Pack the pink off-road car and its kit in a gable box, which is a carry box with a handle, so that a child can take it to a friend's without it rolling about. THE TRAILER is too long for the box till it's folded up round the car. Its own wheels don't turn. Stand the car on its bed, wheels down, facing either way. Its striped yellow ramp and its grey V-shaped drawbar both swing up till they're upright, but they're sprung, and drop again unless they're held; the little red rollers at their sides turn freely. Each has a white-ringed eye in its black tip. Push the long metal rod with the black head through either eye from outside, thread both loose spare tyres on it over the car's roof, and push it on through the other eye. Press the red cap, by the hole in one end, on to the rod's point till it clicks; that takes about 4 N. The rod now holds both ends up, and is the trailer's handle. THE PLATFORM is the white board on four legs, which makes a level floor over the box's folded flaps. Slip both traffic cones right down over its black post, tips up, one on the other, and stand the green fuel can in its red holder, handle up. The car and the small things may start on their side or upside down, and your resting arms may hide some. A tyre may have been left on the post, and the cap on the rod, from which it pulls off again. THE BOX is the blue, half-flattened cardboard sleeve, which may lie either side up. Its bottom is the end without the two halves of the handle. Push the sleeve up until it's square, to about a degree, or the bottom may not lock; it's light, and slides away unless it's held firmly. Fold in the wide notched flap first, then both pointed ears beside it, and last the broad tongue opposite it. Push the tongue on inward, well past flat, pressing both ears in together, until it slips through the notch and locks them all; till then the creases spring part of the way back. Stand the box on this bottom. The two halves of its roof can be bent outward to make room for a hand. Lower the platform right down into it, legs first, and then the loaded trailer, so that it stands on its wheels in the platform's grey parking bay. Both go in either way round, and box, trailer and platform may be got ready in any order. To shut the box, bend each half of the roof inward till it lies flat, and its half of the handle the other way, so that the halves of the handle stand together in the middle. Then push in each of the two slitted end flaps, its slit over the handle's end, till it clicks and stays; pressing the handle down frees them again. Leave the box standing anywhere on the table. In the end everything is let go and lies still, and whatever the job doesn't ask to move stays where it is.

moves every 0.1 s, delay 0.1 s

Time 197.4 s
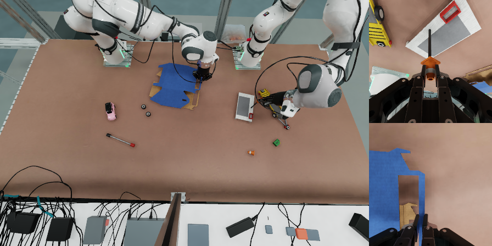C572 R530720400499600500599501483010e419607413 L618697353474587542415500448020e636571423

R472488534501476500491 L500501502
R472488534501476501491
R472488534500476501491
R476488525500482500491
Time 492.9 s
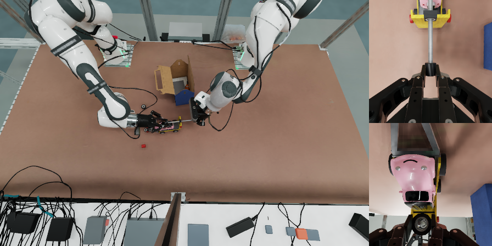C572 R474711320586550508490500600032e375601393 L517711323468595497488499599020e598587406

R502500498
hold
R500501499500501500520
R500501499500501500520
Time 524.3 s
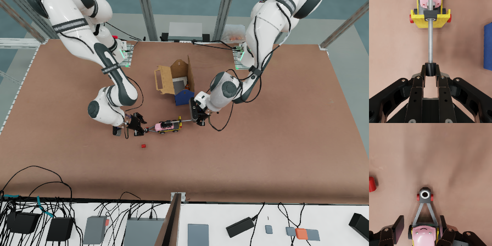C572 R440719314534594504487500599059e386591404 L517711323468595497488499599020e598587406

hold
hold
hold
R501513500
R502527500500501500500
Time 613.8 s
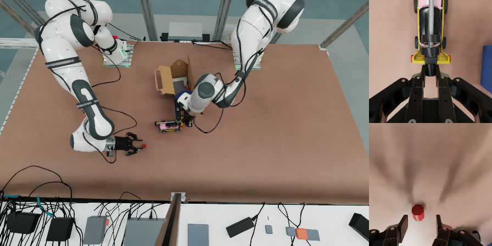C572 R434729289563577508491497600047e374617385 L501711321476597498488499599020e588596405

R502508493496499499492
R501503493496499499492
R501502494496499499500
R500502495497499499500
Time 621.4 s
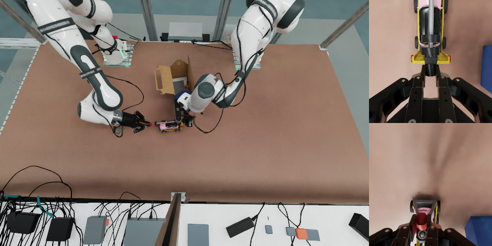C572 R446712317564577505493500600020e376589403 L501711321476597498488499599020e588596405

R502495500
R506491500
R508491500
R510492501
R507494502
R504496503
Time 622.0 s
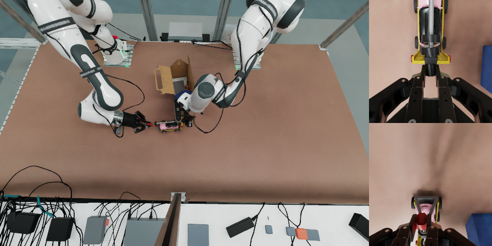C572 R448711316565576505492500600020e377589403 L501711321476597498488499599020e588596405

R501497503
R500498502
R499498502
R499498502
R499498502
R499498502
R499498502
R499498502
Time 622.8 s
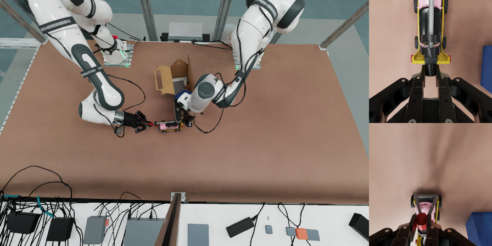C572 R449710317565576505493500600020e377589403 L501711321476597498488499599020e588596405

R499498502
R499498502
R499499502
R498500503
R498501503
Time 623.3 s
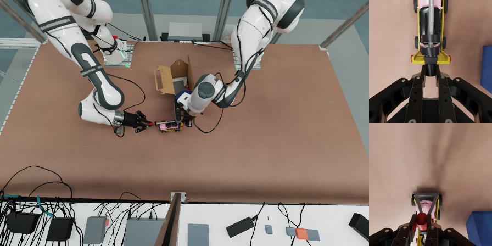C572 R449710316565576505493500600020e377588404 L501711321476597498488499599020e588596405

R499502503
R499501502
hold
hold
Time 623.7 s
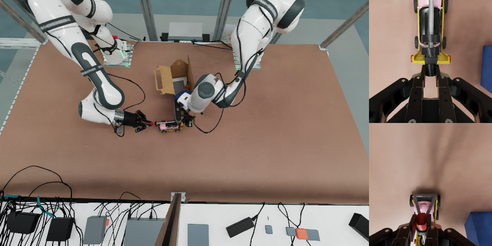C572 R449710317564576505492500600020e377588404 L501711321476597498488499599020e588596405

hold
hold
hold
hold
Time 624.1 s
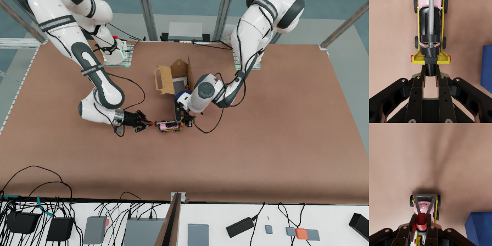C572 R449710317564577505492500600020e377588404 L501711321476597498488499599020e588596405

R500501499
R501500499
R502500500
R503501500
R503501500
R504501499
R504501499
R504501499
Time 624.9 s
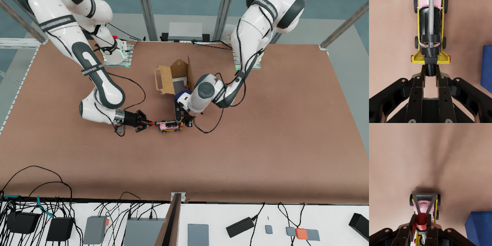C572 R449710317564577505492500600020e377588404 L501711321476597498488499599020e588596405

R504501499
R504501499
R506502499
R508502499
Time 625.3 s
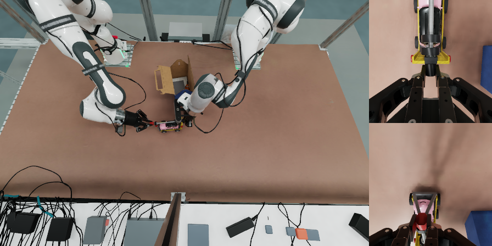C572 R450709318564577505492500600020e377588404 L501711321476597498488499599020e588596405

R509502499
R511502499
R512502500
R513501500
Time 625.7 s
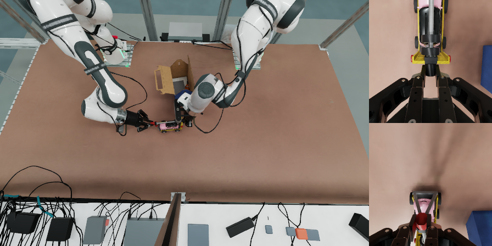C572 R452710318563577504493501600020e378588404 L501711321476597498488499599020e588596405

R514501500
R516501501
R516502501
R517502501
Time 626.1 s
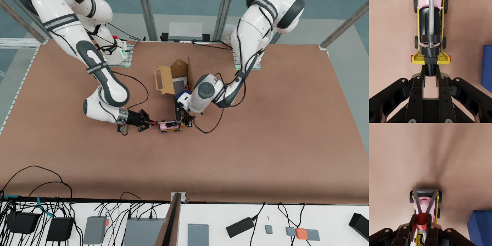C572 R453709318563578503493501600020e379588405 L501711321476597498488499599020e588596405

R515502501
R513502500
R512503500
R510503500
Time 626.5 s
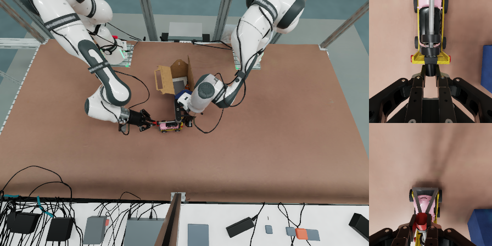C572 R455709318563578503494501600020e380588405 L501711321476597498488499599020e588596405

R510503500
R510503500
R509503500
R508503500
R508502501 L499499500
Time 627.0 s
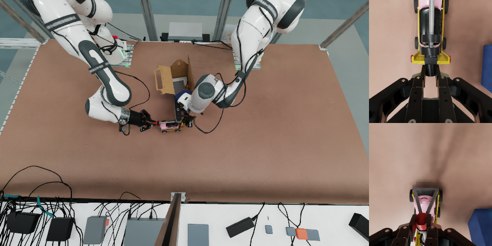C572 R456709318563578503493501600020e380588404 L501711321476597498488499599020e588596404

R507502502 L498499501
R506502502 L497499502
R506502503 L497499502
R506502503 L497499502
R506502503 L497499502
R506502503 L497499502
R506502503 L497499502
R506502503 L497499502
R506502503 L497499502
R506502503 L497499502
R504502503 L497499502
R503502503 L497499502
R503502503502499499525 L497499502
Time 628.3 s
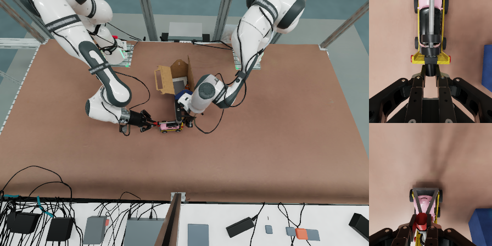C572 R456709317563577503493501600020e380589404 L501711321476597498488499599020e588596404

R503502503502499499525 L497499502
R503502503501498499525 L497499502
R502502501501499500517 L498499502
R496500496 L502500499
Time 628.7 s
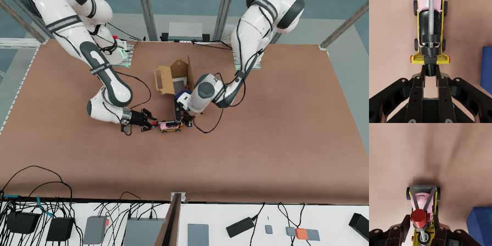C572 R458710319564577505492500600043e380589404 L500711322476597498488499599020e588596404

R493499495 L504500497
R492498495 L505500497
R492499497 L505500497
R494499499 L505500497
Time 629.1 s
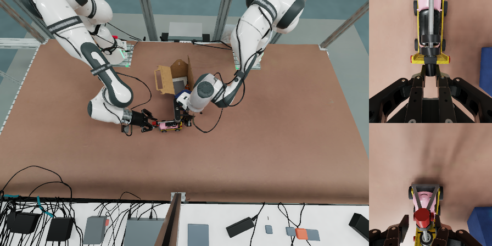C572 R458710318564577505492500600045e381590403 L499711322476597498488499599020e587596405

R496499501 L504500497
R499499501 L504500498
R500499502 L504500498
R500499502 L503500499
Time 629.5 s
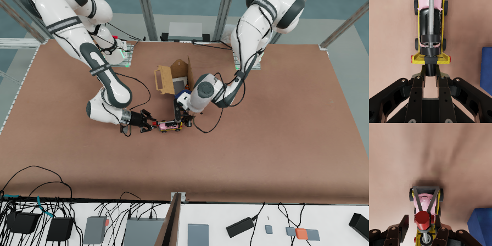C572 R457710317564577505492500600045e380590403 L500711322476597498488499599020e588596405

R500499501 L502500499
hold
hold
R493487501 L501500500500501500525
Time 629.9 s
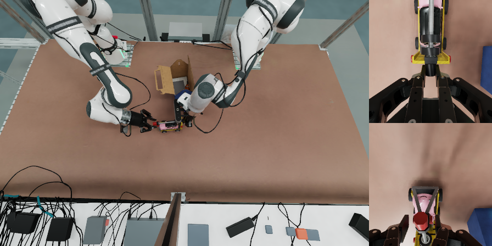C572 R457710317564577505492500600045e380589403 L500711321476597498488499599020e588596405

R486475500 L500500500500501500525
R483461500 L500500501500501500525
R482451500 L499500501500501500515
R484454503 L498500502
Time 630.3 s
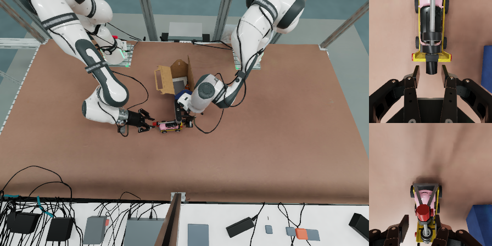C572 R454704316564577506492500600045e379587405 L501711321477597498487499599044e588596404

R496463507497501506500 L498500502
R507474510495501512500 L498500502
R521487512494502518500 L509491503
R530496511491503521500 L520481504
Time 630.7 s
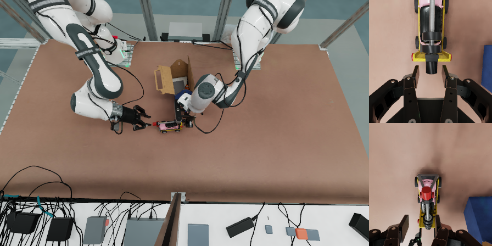C572 R453693316559581505492500600045e378582411 L501711321477597498488499599045e588596405

R531502509490503520500 L526468505
R528505507490503518500 L531457508
R521505504491502517500 L533451511
R511503501494502511500 L526462514
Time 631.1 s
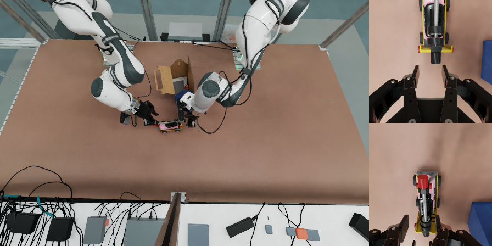C572 R463693320540592498493506600045e386581415 L505704319477597497489500599045e591592406

R512502498494502510500 L524468525501499501495
R514501496493502511500 L523473534501499502495
R520501495492502513500 L525474542501499503495
R521501496494501509500 L521479536501499503500
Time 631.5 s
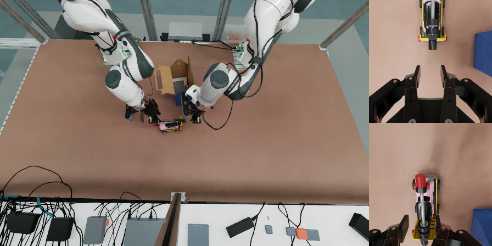C572 R465693321527596493494509599045e390581418 L511693322477597497489500599040e596585412

R523503496494500509500 L521482540500499504494
R520506495495500511500 L521485544499498505494
R520508494494500514500 L522488551499498505494
R519507495496500511500 L520491544499498504500
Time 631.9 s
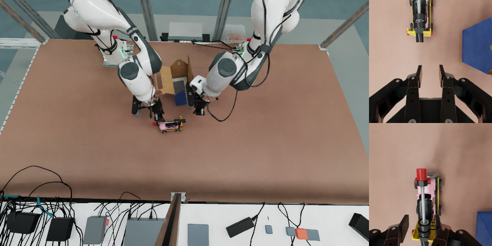C572 R470693322516598487493514599045e395582419 L515688331475597498488499599034e601577419

R521511495496500509500 L522489545498498504493
R521515495497500508500 L522488546498498505493
R521518495497500508500 L524487550498498505494
R519516495497500506500 L521489542498498504500
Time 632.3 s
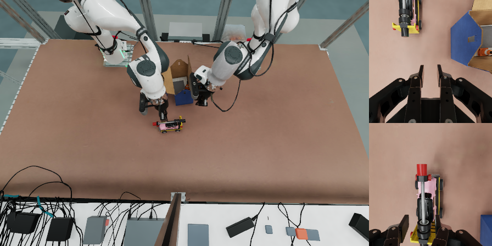C572 R474695322506599484493516598045e401585419 L518685343472596498488499599027e606572428

R515511495498499504500 L523488543498498504494
R510506495 L523488544498498504493
R507503495 L524488548498498505494
R505501496 L521490540498498504500
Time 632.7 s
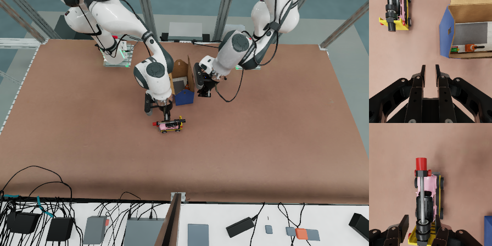C572 R477698322502599483493517598045e405588419 L522682354469595498487498599021e611567438

R506501497 L522489542497497504493
R506502499 L522488544497497504493
R505503499 L523488549497497504494
R503503499 L520490541497498504500
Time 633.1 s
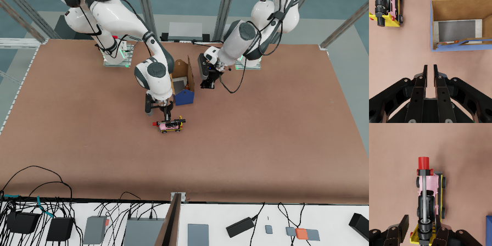C572 R478698321501598482492518598045e405588418 L526679364466594497486498599014e617564448

L521489542497498504493
L522489543497498504493
L522489546497497505493
L520491540497497504500
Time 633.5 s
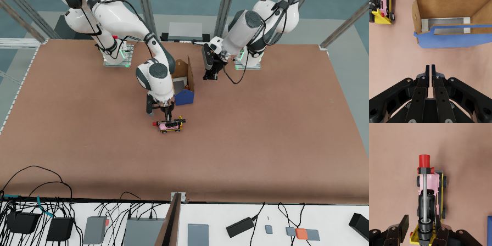C572 R479699321501598482492518598045e406589418 L529677374464593497486498599007e623563457

R500499501 L520491537497497504494
R500499502 L519492532497497504494
R500499502 L517494529497497503494
R500499502 L515495526498497503500
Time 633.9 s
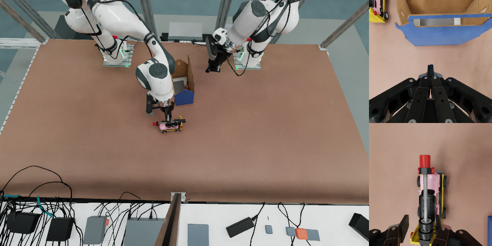C572 R479699321501598482492518598045e406589418 L533673385461592496486499599000e631564468

R500499502 L513496523498496503500
R500499502 L512497520499496503500e517508529
R500499502 L511498518499496502500e515508527
R500499502 L511498516499496502500
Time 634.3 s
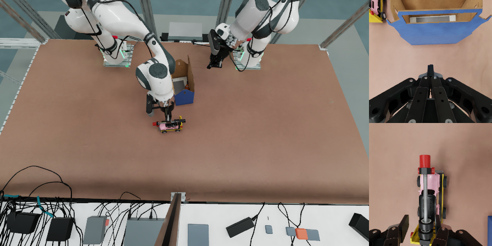C572 R479699321501598482492518598045e406589418 L535672390460591495486500599000e635565474

R500499502 L512499514499496501500
R500499502 L513498513500496502500
R500499502 L512499512500496501500
R500499502 L511499509500496501500
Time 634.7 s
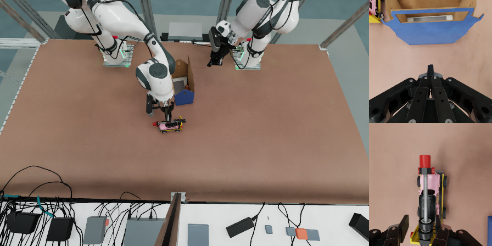C572 R479699321501598482491518598045e406589418 L535671393459591495487500599000e637566477

R500499502 L510500508500496501500
R500499502 L509501506500495501500
R500499502 L509501506500495501500
R500499502 L508501506500495501500
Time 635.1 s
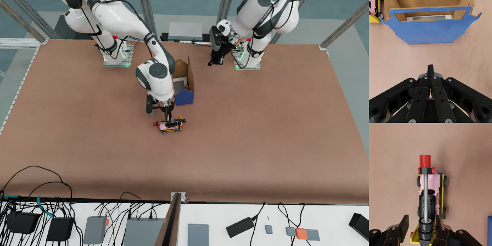C572 R479699321501598482491518598045e406589418 L536671393459591495487500599000e638567478

L508501504499496501500
L506500502499497501500
L504499500
L501499498
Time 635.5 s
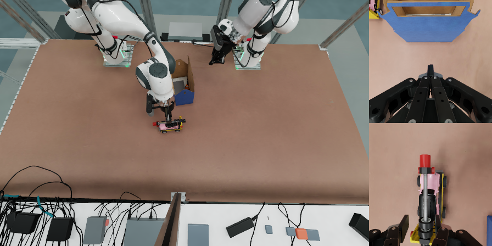C572 R479699321501598482491518598045e406589418 L538671395459591494484499599000e640568481

L499500497
L498501497
L498501498
L498502498
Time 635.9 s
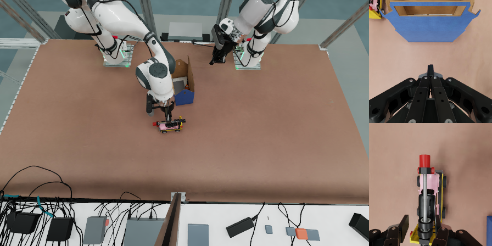C572 R479699321501598482491518598045e406589418 L539671395458590492483500598000e641568482

L498502498
L498502498
L498502498
L498502499
R500511498 L498502499
R500521497 L498501499
R500529495500499499500 L498500499
R502535491 L498499499
